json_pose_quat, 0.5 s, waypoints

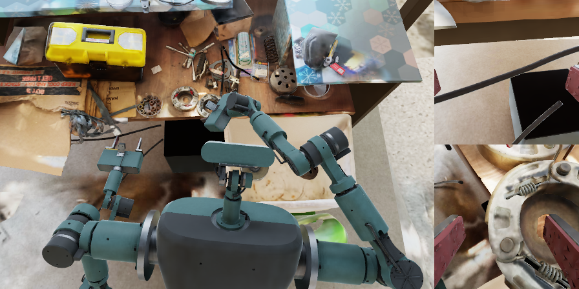R 504 103 43, 26 56 -79, 91 -42 0, 54. L 390 416 -30, 94 0 -34, 0 -100 1, 86. Camera -9 30 1100, 35 2 -94, 9 -100 1
{"right": {"position": [0.504, 0.103, 0.043], "rotation": [0.177, -0.795, -0.511, -0.274], "gripper": 0.054}, "left": {"position": [0.390, 0.416, -0.030], "rotation": [0.003, 0.817, 0.004, 0.576], "gripper": 0.086}}

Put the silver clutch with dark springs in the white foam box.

{"right": {"position": [0.505, 0.107, 0.026], "rotation": [0.178, -0.794, -0.513, -0.273], "gripper": 0.000}}
